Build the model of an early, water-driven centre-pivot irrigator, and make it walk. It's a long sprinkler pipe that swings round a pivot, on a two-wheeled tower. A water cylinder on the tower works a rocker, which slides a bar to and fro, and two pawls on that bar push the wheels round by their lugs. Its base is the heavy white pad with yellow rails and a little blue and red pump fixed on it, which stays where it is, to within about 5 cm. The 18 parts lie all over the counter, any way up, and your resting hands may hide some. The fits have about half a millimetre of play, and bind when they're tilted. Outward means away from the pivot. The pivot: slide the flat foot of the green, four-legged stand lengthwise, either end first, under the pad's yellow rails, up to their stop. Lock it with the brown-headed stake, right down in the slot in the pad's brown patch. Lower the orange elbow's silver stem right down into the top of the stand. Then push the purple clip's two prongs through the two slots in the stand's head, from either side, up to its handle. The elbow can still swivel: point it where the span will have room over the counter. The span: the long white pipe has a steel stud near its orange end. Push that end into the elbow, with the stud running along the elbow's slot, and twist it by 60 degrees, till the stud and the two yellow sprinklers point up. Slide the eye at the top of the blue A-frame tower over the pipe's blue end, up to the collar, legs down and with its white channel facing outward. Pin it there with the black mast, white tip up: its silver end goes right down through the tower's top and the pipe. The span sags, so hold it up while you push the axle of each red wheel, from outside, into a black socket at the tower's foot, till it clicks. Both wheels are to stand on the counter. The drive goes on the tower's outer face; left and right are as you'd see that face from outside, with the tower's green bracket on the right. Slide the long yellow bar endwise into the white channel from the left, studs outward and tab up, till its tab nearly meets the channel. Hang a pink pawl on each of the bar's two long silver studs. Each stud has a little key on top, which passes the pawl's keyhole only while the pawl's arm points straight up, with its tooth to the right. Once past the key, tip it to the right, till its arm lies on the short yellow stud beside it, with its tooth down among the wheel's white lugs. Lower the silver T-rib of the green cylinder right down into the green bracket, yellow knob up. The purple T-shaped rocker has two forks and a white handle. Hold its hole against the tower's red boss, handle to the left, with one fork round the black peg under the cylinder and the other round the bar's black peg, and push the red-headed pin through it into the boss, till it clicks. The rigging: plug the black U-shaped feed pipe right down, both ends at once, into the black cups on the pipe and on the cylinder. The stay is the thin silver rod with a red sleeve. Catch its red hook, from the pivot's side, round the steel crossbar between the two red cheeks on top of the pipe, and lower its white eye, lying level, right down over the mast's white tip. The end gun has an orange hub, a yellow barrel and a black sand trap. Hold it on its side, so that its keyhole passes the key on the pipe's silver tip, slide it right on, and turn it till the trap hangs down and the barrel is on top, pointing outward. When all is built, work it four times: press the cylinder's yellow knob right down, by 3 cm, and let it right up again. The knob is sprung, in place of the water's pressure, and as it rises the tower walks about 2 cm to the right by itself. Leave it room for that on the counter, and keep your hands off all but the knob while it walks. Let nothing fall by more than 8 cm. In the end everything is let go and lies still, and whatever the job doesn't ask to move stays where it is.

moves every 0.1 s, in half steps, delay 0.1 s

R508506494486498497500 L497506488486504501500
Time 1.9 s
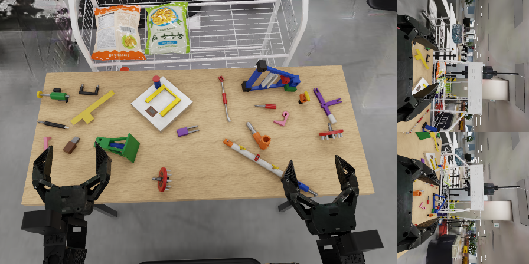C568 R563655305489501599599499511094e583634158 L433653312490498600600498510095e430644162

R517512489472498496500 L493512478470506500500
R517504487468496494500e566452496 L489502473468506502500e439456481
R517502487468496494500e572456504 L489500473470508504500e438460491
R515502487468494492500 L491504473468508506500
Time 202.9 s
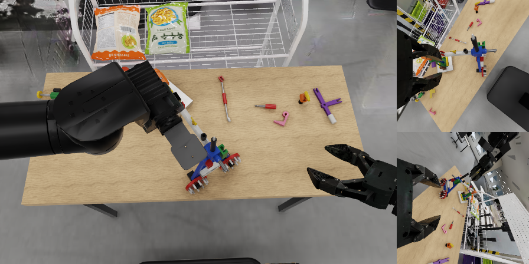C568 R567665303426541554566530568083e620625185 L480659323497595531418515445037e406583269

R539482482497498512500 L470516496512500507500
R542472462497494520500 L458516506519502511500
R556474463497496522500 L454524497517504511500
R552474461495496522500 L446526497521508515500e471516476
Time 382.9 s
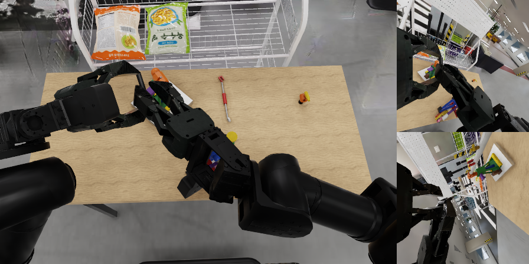C568 R473628330437513577426459447028e593642254 L474632329554559560527555421059e413648234

R496500502500500500472
R498500500500500500482
R502502502500500500493
R502502502500500500493
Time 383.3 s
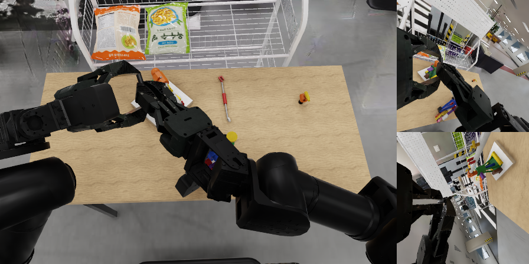C568 R472627330437513576427459446008e592642255 L474632329554559560528555421059e413648234

R500502502500500500493
hold
hold
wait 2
L502500500500500500514
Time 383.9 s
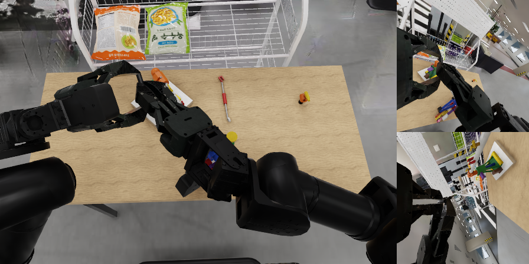C568 R472627330437513576427459446008e592642254 L474632329554559560528555421059e413648234

L502500500500500500511
L502500500500500500509
hold
hold
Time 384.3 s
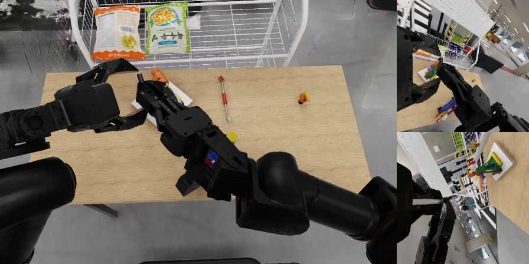C568 R472628331437513577426459446008e592642255 L474632329554559560528555421068e413648234

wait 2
L492492492
L487486485
L475476477
L470470470
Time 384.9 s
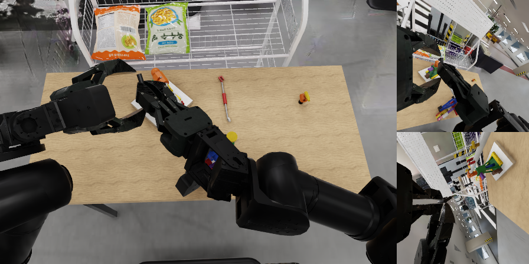C568 R472628330437513577426459446008e592642254 L473630327554559560527555421069e412647234

L479480483
L490494495e486492497
Le490494499
L496500500
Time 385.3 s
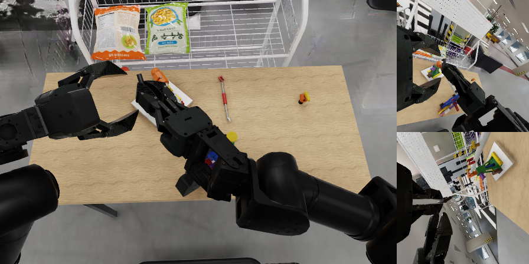C568 R472628330437513576426459446008e592642255 L470627324555558560527555421069e409646233

hold
hold
R516504493496490494493 L479486481494506498500
R531510486491478487493 L462472462490512493500
R532500498495484490493 L459472474496506496500
